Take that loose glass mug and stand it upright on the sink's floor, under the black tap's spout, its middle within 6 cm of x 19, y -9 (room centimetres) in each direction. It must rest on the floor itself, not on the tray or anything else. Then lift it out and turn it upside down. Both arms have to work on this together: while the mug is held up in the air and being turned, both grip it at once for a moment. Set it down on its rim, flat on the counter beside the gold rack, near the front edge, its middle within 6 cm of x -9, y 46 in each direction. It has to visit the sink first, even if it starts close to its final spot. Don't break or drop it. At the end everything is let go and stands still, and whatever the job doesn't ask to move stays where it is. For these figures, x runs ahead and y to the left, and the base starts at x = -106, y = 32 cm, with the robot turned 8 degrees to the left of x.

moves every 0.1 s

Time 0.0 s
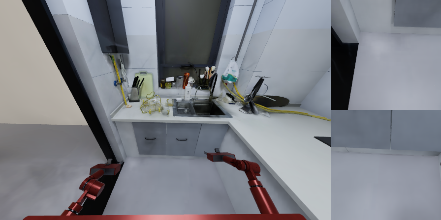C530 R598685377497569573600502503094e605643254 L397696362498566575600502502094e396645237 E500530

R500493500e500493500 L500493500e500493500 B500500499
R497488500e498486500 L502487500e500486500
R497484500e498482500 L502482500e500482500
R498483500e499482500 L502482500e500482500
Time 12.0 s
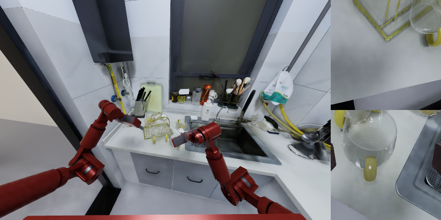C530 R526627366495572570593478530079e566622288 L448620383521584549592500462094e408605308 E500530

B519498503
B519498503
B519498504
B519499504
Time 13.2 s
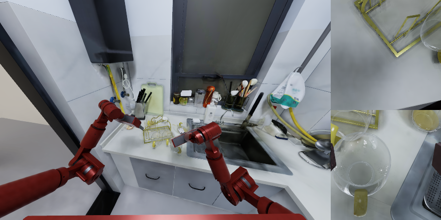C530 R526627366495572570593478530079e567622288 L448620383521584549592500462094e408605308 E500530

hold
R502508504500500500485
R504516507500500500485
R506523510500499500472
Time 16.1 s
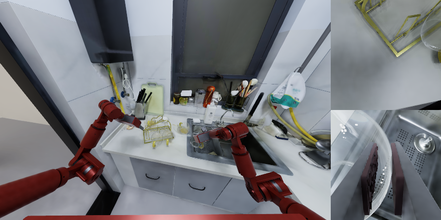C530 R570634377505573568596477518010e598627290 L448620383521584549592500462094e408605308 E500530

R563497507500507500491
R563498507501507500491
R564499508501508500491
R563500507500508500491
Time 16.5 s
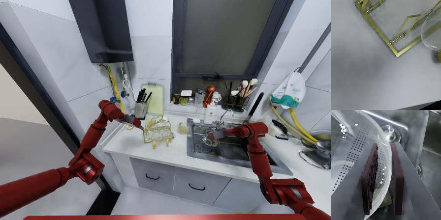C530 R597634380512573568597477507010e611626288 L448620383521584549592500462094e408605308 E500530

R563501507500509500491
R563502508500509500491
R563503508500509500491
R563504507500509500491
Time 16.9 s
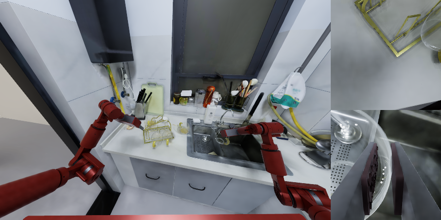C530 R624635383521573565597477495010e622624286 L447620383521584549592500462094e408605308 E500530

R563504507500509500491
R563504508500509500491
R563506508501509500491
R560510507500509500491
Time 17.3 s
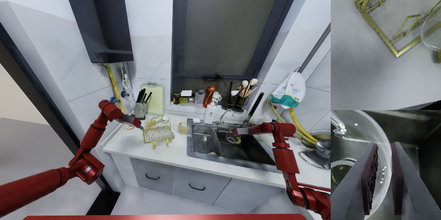C530 R650639387529573562596477482010e630622284 L447620383521584549592500462094e408605308 E500530

R553525508500508500491
R544538508500507500491
R530550506500506500491
R517557505500505500491
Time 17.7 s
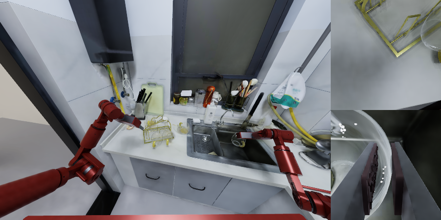C530 R667656390536572559593477472010e632622281 L447620383521584549592500462094e408605308 E500530

R512561505500504500491
R510560505500504500491
R508554505500504500491
R507548505500503500491
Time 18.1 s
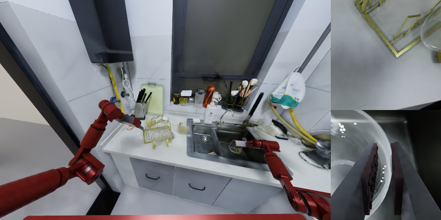C530 R671681391539573556591477467010e629624281 L447620383521584549592500462094e408605308 E500530

R506537504
R504527504501502500491
R502520502
R501516501
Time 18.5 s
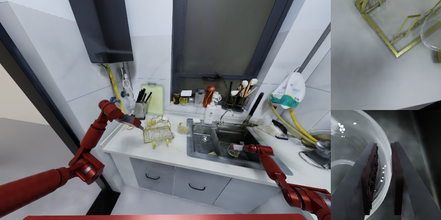C530 R673693392540573556591477465010e626623284 L447620383521584549592500462094e408605308 E500530

R500515501
R500514501
R500507501
hold
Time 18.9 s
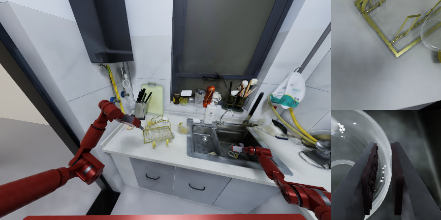C530 R674697393540572556591477464010e626622286 L447620383521584549592500462094e408605308 E500530

hold
hold
R500499500500500500519
R500500500500500500519
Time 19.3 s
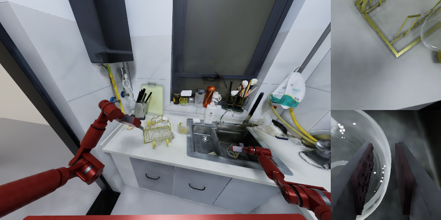C530 R674697393540572556591477464022e626622286 L447620383521584549592500462094e408605308 E500530

R500500500500500500511
hold
hold
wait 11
R500500500500500500472
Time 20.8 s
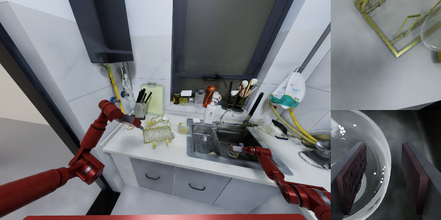C530 R674696393540572556591477464020e626622286 L447620383521584549592500462094e408605308 E500530

R500500500500500500472
R500500500500500500487
R500499500500500500491
R500499500500500500491
R500500500500500500491
R499490499
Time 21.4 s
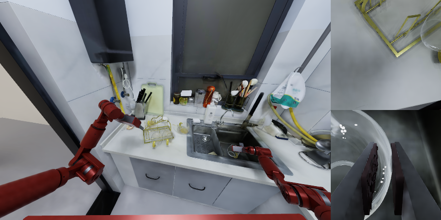C530 R673696392540572556591477465010e626622285 L447620383521584549592500462094e408605308 E500530

R499480498500499500491
R498468497
R498458495500498500491 Le492495503
R493449493500496500491 Le491494503
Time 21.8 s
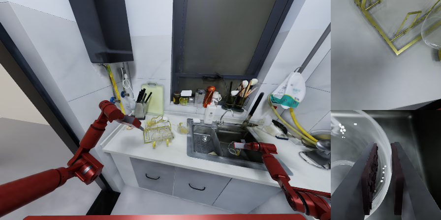C530 R671681391538573557592477468010e628625281 L447621382520585549593500462094e407605308 E500530

R489444491499496500491
R481443492500493500491
R475442493501490500491
R472444491500489500491
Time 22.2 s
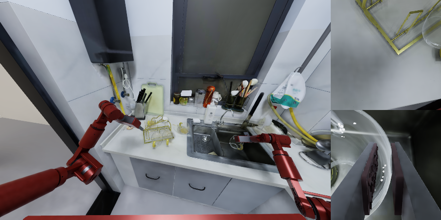C530 R663660388532573561595477477010e632625278 L447621382520585549593500462094e406605308 E500530

R471445491500490500491 L501499500e492495503
R464449492500489500491 L510498496497499495500e497496502
R458453492500488500491 L517497493496498491500
R454465493501495511491 L529495489494496485494
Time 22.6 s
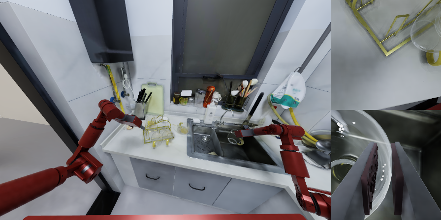C530 R648638385522573565597477493010e634621280 L450619381525585547593493464094e406604308 E500530

R453477493501503522491 L537494485492494481494
R449484494501504525491 L543493482491494478492
R444489495501504525491 L545493482491494477493e508511492
R443494495501505526491 L545493482491494477491e503513491
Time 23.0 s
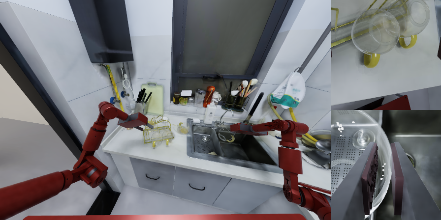C530 R628631382500576565598511487010e628621286 L469616375548578540588459476085e414608305 E500530

R440495495501504526491 L545493481490494476493
R441496495501504526491 L545493481490494476492
R442496495501505526491 L546493481490493477493e510521481
R441495495501505526491 L546493481490493476492e506522479
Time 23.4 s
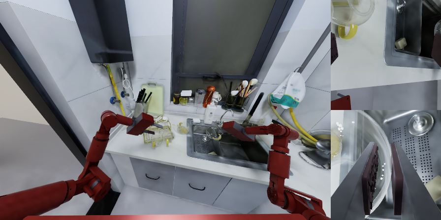C530 R599629379474568568582553479009e612628285 L490613366571560537566425494074e421617296 E500530

R440495495501504526491 L545493480491494476493
R441496494501504526491 L545492481490494476492
R440495494501505527491e450515482 L546493480490494476493e515523467
R441495495501505526491e447513478 L544493481490494477492e509521468
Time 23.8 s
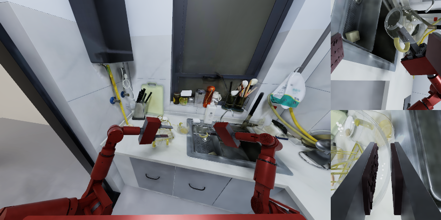C530 R574627377455553572554580475009e594634278 L509609359585536538535407511064e428627283 E500530

R442496494501504526491 L540493483491494479494
R444496494501504525491 L533495485493496483494
R449497494500504523491 L525496488495497487500e497510484
R460495496500503518491 L514497493497498493500e488507496
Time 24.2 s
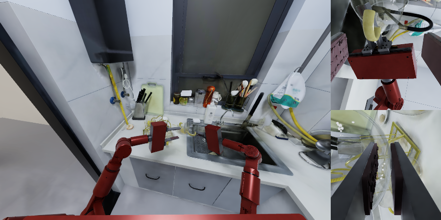C530 R551626375444534575522594474009e575638266 L521607354589519542511403521058e432633273 E500530

R470497497500502514491e492506478 L506501495498500498500
R484498498500501507491e504506487 L503500497
R496500499 L502499498e493500504
L502499498e492500504
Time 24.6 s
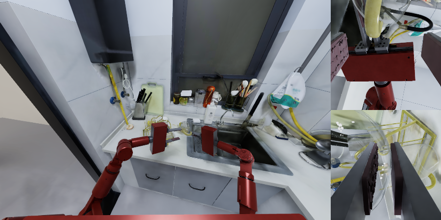C530 R545625375442529576513596474009e573639262 L522607354589519542510403522058e429634273 E500530

L501500498
L501500497
hold
hold
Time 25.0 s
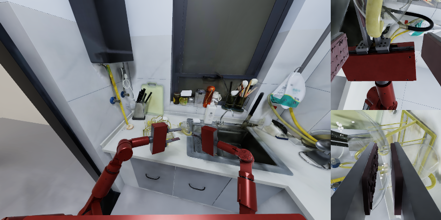C530 R545625375442529576513596474009e573639262 L522607354589519542511403522058e429634274 E500530

hold
hold
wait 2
L507503503503501498493
L513507505506501497493
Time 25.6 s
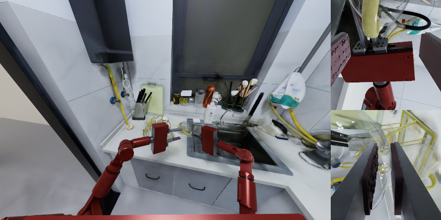C530 R545625375442529576513596474009e573639262 L524607355590516542509402519054e427634274 E500530

L520513507508501496487e483502505
L525515509510501494489e477500512
L523513509508501496493
L521507508504501498500
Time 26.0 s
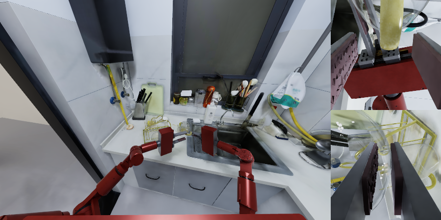C530 R545625375442529576513596474009e573639262 L534614358591506541503400508042e422634278 E500530

L519503508
L517499508e501489517
L509499504500500500460e496492513
L501499501501500501460
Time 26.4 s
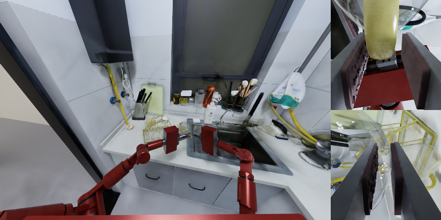C530 R545625375442529576514596474009e573639262 L540614360591505540503400506021e424630283 E500530

L499499500500500500475
L500499500500500500484
L500499501500500500484
L500500501500500500484
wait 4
R500499500500500500521
R500499500500500500521
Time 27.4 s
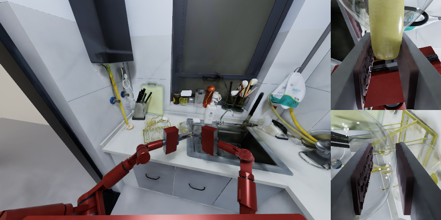C530 R545625375442529576512596473024e573639262 L540615360591506541504400508017e423630283 E500530

R500500500501500499512
hold
hold
hold
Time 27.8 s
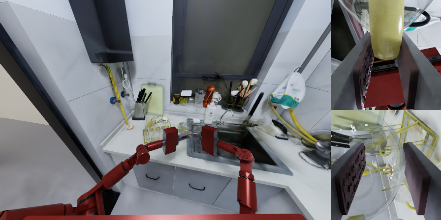C530 R545624375442528577513596474029e573639262 L539616360591507541504400508017e423630283 E500530

R507498495
R514495491
R526493487e527507496
R535493484e535508496
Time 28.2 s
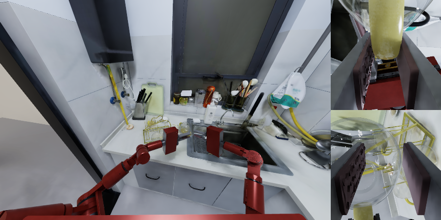C530 R553622371442528577512596474030e579640261 L539616360591507541504400507017e422630284 E500530

R544496486 L498501499502502503490e483493515
R547497489 L495502499505504505490e475488524
R541498492 L490503500510506510490
R532498494 L488505499512508513490
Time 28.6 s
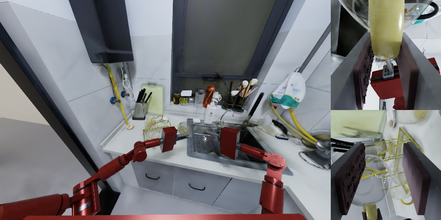C530 R571620367443528577512596474030e592642261 L536617360593513535515401497017e413624292 E500530

R518499497 L486506499514510515490
R508499499 L484508500514511516490
R503499499 L484508499515512517490
L483506500516512517490e492479514
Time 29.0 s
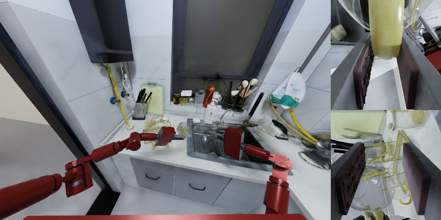C530 R574620366443528577513596475030e595642261 L530620359593530523536411470017e402609306 E500530

L484506499515511516490e501490506
L486506497514511516490
L485507499515512517490
L484506500515512517490e505486508
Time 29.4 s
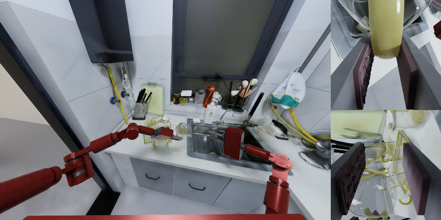C530 R574620366443528577513596475030e595642261 L524624358586548515548431445017e402602310 E500530

L484506499515511517490e509493503
L486506498515511516490
L486507498515511516490
L486507499515512517490e510489504
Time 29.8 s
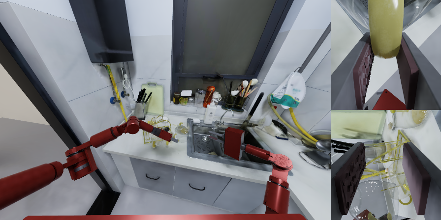C530 R574620366443528577513596475030e595642261 L517627357574565513550459424017e404596313 E500530

L487508500515511516490e516496501
L490508498515511516490
L489509499515512517490
L490508499515511517490e516496500
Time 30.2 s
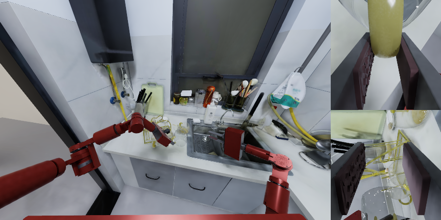C530 R574620366443528577513596475030e595642261 L512631356559579518541490409017e408593314 E500530

L485521497510507511490e507520491
L481536493504504504490
L484543493
L492540493e500538479
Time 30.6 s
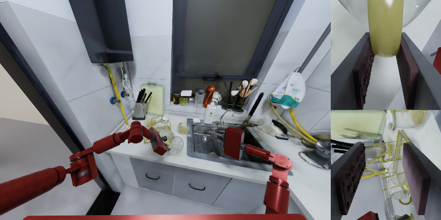C530 R574620366443528577513596475030e595642261 L506645354554581521536499407017e407603309 E500530

L496531494e507535479
L498523496
L500516498
L500514499e507514489
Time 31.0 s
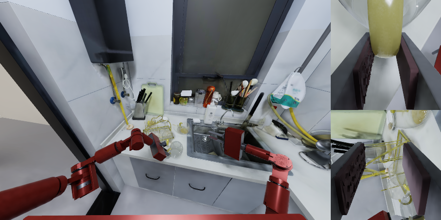C530 R574620366443528577513596475030e595642261 L505654352554582520536499407017e408612304 E500530

L499513500e509515488
L500514499
L500508499
hold
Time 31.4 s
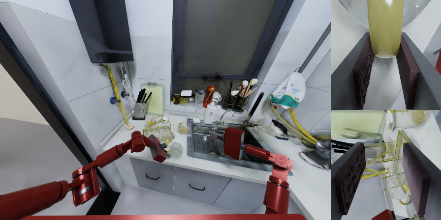C530 R574620366443528577513596475030e595642261 L505658353555581520536499407017e411616300 E500530

hold
hold
L500500500500499501527
L500500500500499501527
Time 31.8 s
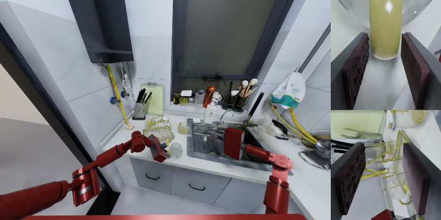C530 R574620366443528577513596475030e595642261 L505658353554581521536499407034e411616300 E500530

L500499500500500500518
hold
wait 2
L497492499
L493485498
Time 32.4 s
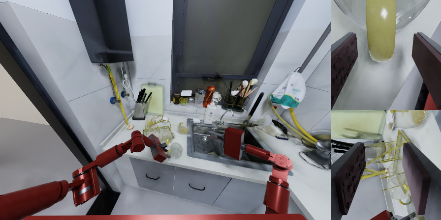C530 R574620366443528577513596475030e595642261 L505655352555581521536500407043e411615301 E500530

L492473498500500501500
L492464498499501502500
L495459499499502503500e510478514
L496459499499502504500e513473515
